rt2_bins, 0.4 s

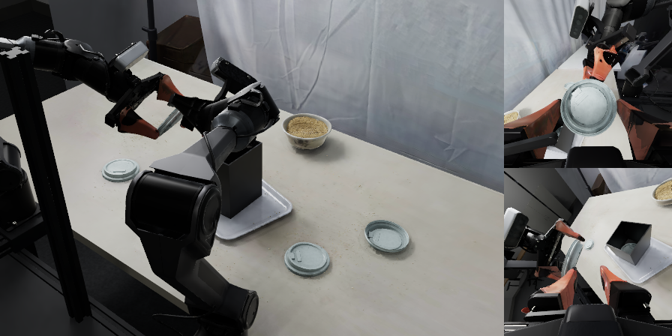R 196 -70 285, 24 80 -55, 58 -57 -58, 42. L 189 0 282, 19 -93 -32, -98 -17 -10, 90. Camera -454 -725 834, 63 52 -57, 63 -78 -1

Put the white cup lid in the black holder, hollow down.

0 109 122 142 166 144 106 147 128 128 128 129 128 128 31
